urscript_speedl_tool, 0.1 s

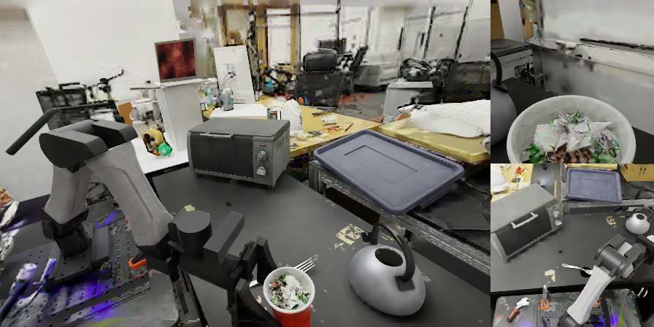R 29 402 254, 91 11 -41, -41 0 -91, 60. Camera 475, -4 43 90, 100 10 0

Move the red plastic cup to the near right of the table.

speedl(in_tool([-0.075, 0.036, 0.018, -0.06, -0.01, 0.02]), a=5)
rq_move(58)
